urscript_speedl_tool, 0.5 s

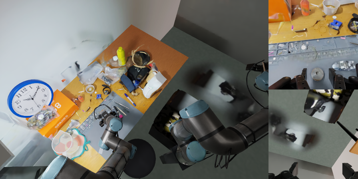R 725 853 522, 10 89 44, -96 -4 28, 88. L -217 1216 333, -37 85 38, 71 0 70, 49. Camera 1266, 0 91 42, 100 0 0

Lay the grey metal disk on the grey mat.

speedl(in_tool([0.000, 0.000, 0.000, 0.00, 0.00, 0.00]), a=5) # right
rq_move(0) # right
speedl(in_tool([0.016, 0.001, -0.057, 0.00, 0.01, 0.00]), a=5) # left
rq_move(0) # left
